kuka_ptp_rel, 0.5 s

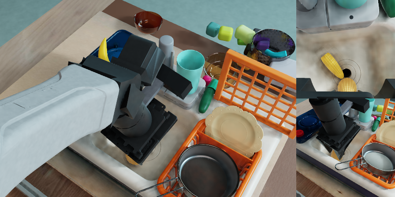R joints 9 73 42 -39 5 14, 224 31 -1, 34 -3 -94, -10 -99 0, 43. Camera 17 -154 552, 48 34 -81, 58 -81 0

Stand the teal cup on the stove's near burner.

PTP_REL {A1 3.15, A2 0.65, A3 20.51, A4 -19.29, A5 11.55, A6 19.03}
GRIP(44.0)
